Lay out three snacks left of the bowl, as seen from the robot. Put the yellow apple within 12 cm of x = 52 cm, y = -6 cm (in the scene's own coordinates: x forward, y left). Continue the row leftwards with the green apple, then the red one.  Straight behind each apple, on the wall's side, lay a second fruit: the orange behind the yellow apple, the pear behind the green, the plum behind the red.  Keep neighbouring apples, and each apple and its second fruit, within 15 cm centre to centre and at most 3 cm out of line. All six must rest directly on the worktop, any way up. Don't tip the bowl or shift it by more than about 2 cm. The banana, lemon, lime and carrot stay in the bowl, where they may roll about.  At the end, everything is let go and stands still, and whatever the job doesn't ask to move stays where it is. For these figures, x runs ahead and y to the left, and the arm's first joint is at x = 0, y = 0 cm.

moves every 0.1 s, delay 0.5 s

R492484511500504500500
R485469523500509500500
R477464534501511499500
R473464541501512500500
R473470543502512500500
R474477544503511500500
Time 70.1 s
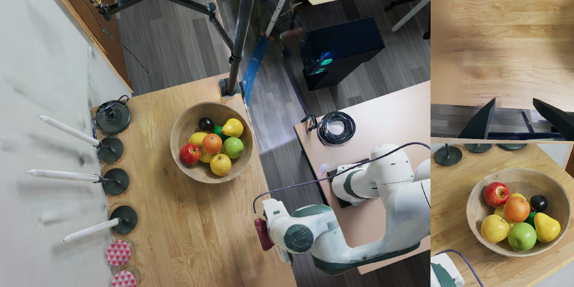C579 R549758223499600495471504596085e651642260

R474481543503511500500
R472484542503511499500
R470486542503511499500
R468488543503511498500
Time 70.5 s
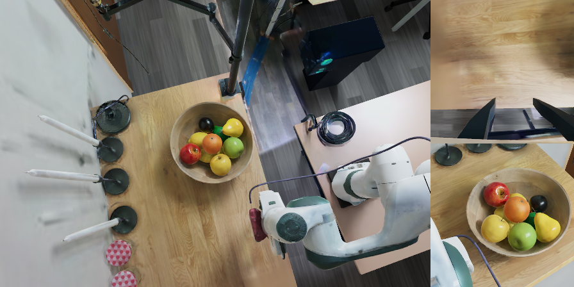C579 R543750231499600494481506598085e651642261

R468488543503511498500
R468488543503511498500
R468488543503511498500
R468487543503511498500
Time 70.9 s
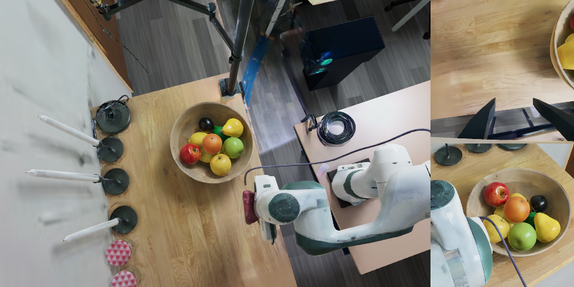C579 R536745243498600494491505599085e650642262

R468487543503511498500
R468487544503511498500
R468487543503511498500
R468487544503511498500
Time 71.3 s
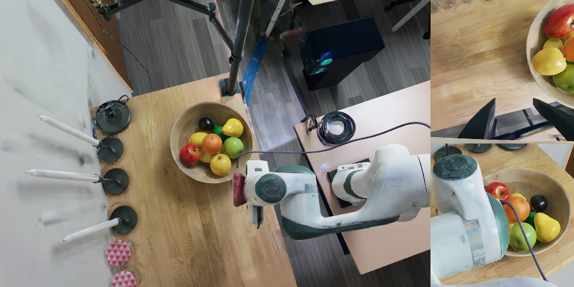C579 R526741256498600495503505600085e643642263

R468487544503511498500
R468487544503511498500
R468486544503511498500
R468486544503511498500
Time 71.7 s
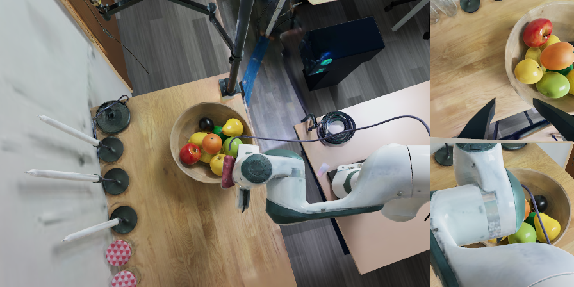C579 R519739267498600496512504599085e637643264

R470487542503511498500
R476490532503508498500
R479491528502507498500
R482492524502506498500
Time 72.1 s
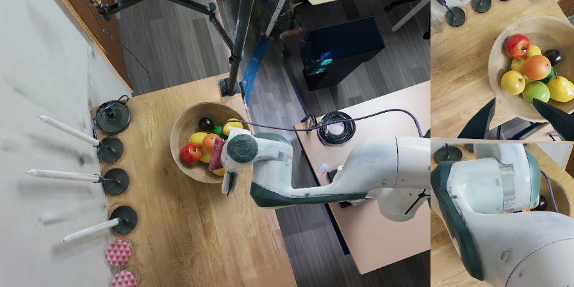C579 R511735278498600497522504597085e629644266

R484491522502506498500
R486492520502506498500
R488492518502505498500
R489493516502504499500
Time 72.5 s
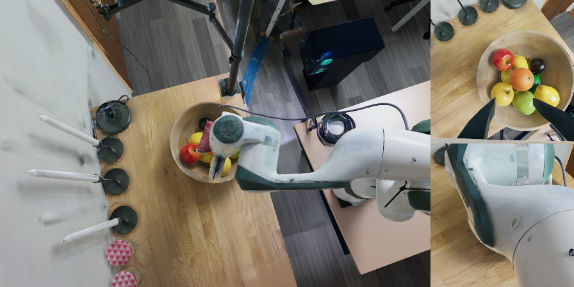C579 R503733290498600497532503595085e621647269

R490494515502504499500
R492494514502504499500
R492494513502504499500
R493494513501503499500
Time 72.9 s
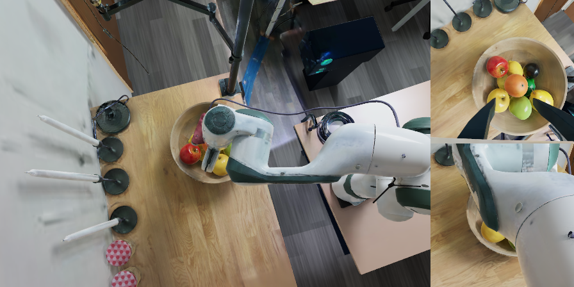C579 R500731294499600498535502594085e617648270

R494495511501503499500
R496495509
R497496506
R498496504
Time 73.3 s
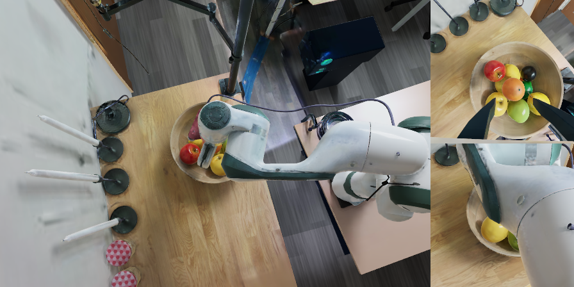C579 R497731297499600498538502593085e615650271

R498496504
R498496504
R498496504
R498498504
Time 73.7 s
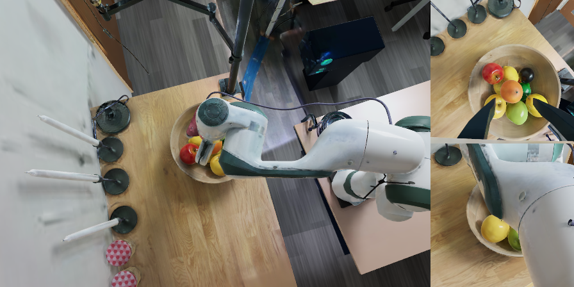C579 R496730299499600499539502592085e613650271

R499500503
hold
hold
hold
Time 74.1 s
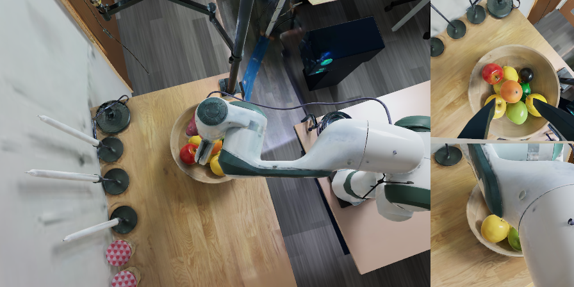C579 R496729299499600499540502592085e613651271

hold
hold
R501499498
R501499498
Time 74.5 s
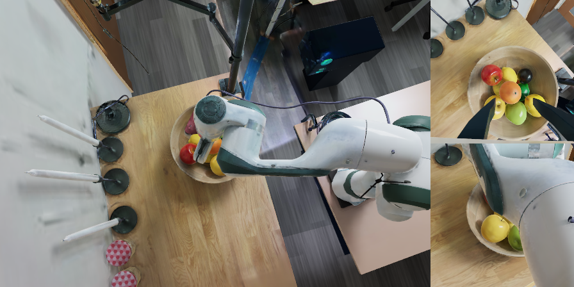C579 R495729300500600499541501591085e612651271

hold
hold
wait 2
R501512500
R500524500
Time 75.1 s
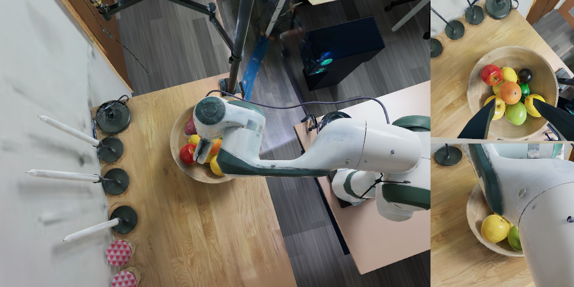C579 R495729300500600499540501591085e612651271

R500537500
R499546500
R499547500
R499544500
R499534500
R499526500
R500517500
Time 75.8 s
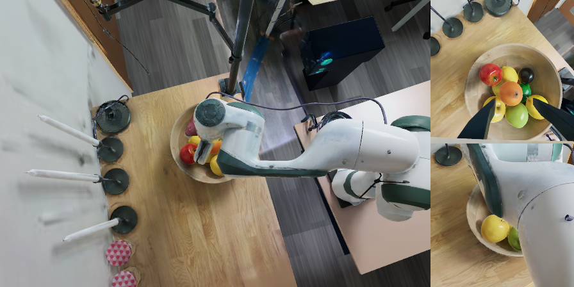C579 R496736300500600499540501592085e611652272

R500512500
R500508500
R499507500
R499506500
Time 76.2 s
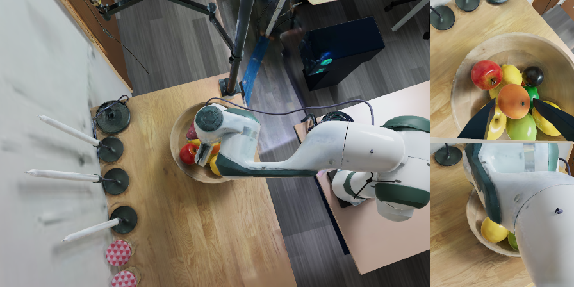C579 R496747300501600499540500592085e609653272

R499506500
R499506500
R499506500
R500505500500500501495
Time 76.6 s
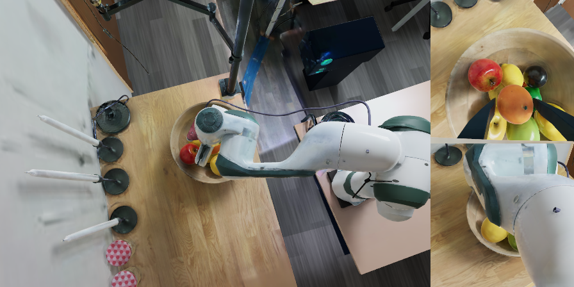C579 R496749300501600499540500592085e608653272

R500504500500500500495
R500502500500500500490
R500500500500500500490
R500499500500500500490
R500499500500500500490
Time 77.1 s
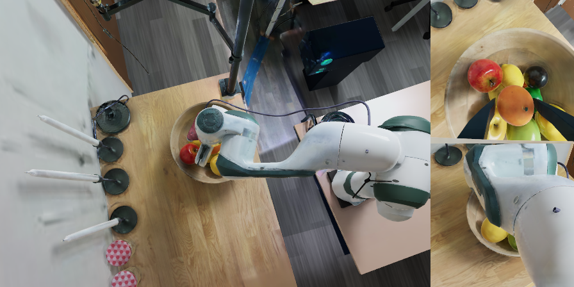C579 R495750300500600500540500592083e608653272

R500499500500500500490
R500499500500500500490
R500499500500500500495
R500499500500500500495
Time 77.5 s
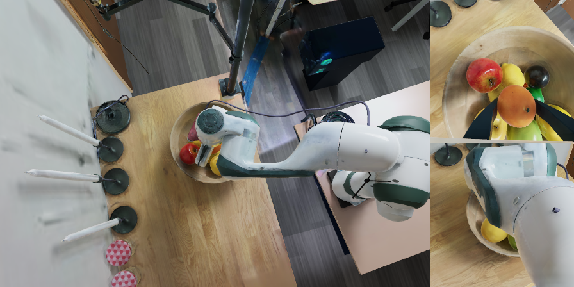C579 R496751300500600500540500592074e608653272

R500488500500500500495
R500477500500500500505
R500456493
R502439487
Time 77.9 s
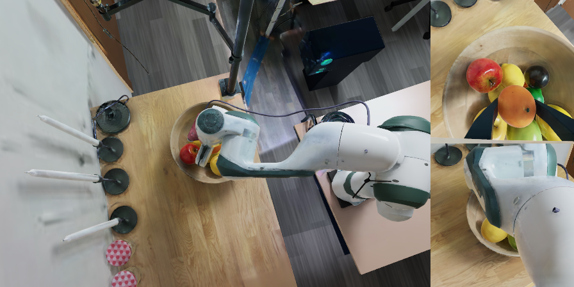C579 R496751300500600500540500592073e608653272

R504434471
R506436458
R506457465
R506477477
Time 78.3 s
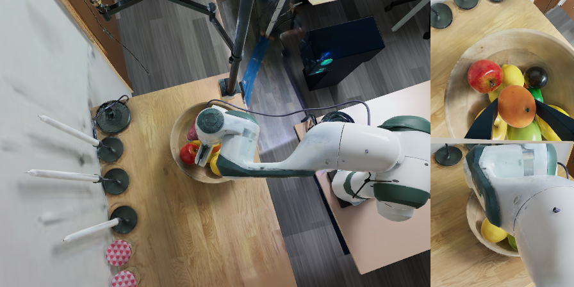C579 R495748300500600500540500592073e609653272

R505492492
R504500500
R504501502
R504500502
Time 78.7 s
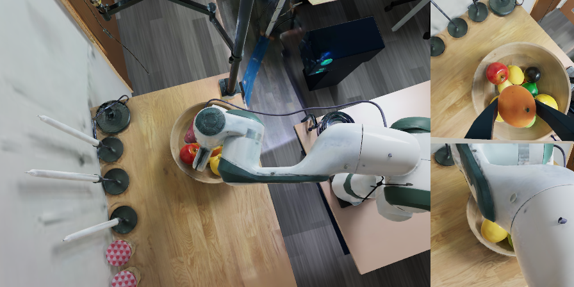C579 R495731292499600499541502591073e613651270

R503500501
hold
hold
R499499498
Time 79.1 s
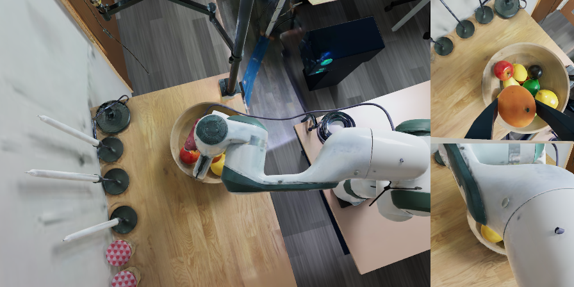C579 R495727288499600499540501592073e615649269

R499499499
hold
hold
hold
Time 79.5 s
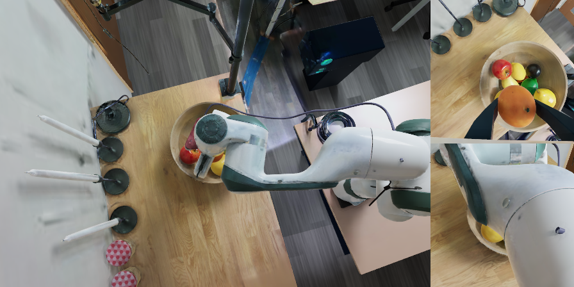C579 R496728289500600499540501591073e615649269

hold
hold
hold
hold
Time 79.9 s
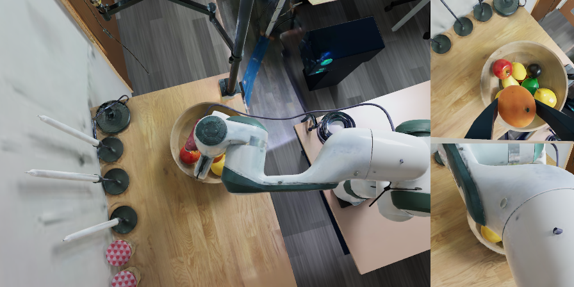C579 R496727288500600500540500592073e615649269

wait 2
R500504485500496500500
R501508471500492500500
R502511458500488500500
R503511465500489500500
R504512464500488501500
R504512464500487501500
R505513460500485502500
R505510469500488502500
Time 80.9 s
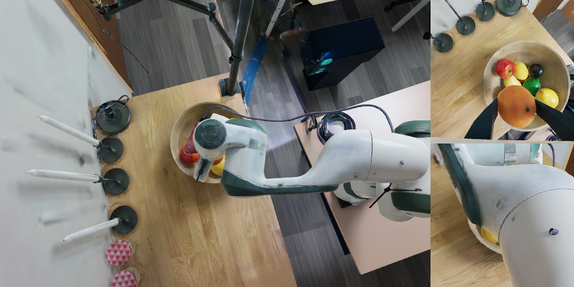C579 R496728283501600500536500593073e614650268

R506510467500487502500
R507511465500486502500
R507512460500485502500
R507509469500488502500
